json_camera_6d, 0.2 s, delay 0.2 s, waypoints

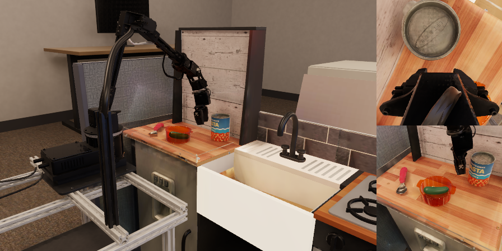R 48 -20 1041, 19 96 21, -33 26 -91, 41. Camera 346, 0 -96 -29
{"arm": {"position": [0.048, -0.020, 1.041], "rotation": [0.926, -0.101, -0.364, -0.329, 0.261, -0.908], "gripper": 0.041}}

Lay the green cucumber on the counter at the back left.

{"arm": {"position": [0.003, -0.024, 1.025], "rotation": [0.930, -0.021, -0.368, -0.350, 0.260, -0.900], "gripper": 0.042}}
